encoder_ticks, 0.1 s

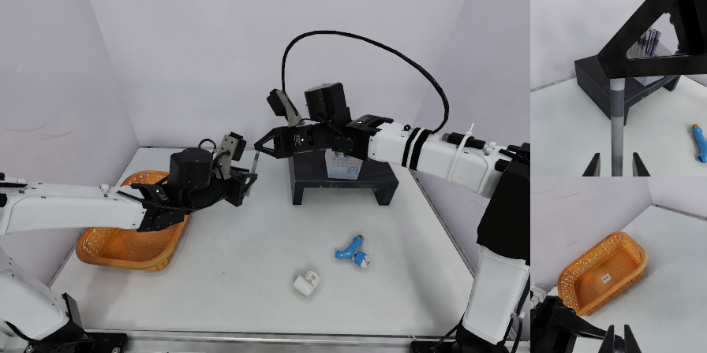R joints 43 107 98 -16 -24 17, 359 30 302, 32 86 -40, 76 -49 -43, 7. L joints -50 88 53 19 -9 -8, 325 53 237, 73 -62 -27, -63 -77 8, 25. Camera -169 10 668, 75 1 -66, 2 -100 1
2543,3270,3160,1866,1776,2239,7,1476,3044,2646,2268,1943,1962,25

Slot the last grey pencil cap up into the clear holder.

2542,3271,3157,1867,1772,2238,0,1476,3044,2646,2268,1943,1962,26
